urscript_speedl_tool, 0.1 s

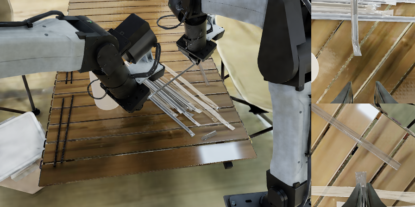R 156 476 537, 23 94 23, 72 -1 -70, 7. L -29 443 334, 24 94 24, 72 0 -70, 25. Camera 551, 4 80 60, 100 -5 0

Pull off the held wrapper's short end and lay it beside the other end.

speedl(in_tool([0.000, -0.001, 0.005, 0.00, 0.00, 0.00]), a=5) # right
rq_move(255) # right
speedl(in_tool([0.000, 0.000, 0.000, 0.00, 0.00, 0.00]), a=5) # left
rq_move(188) # left
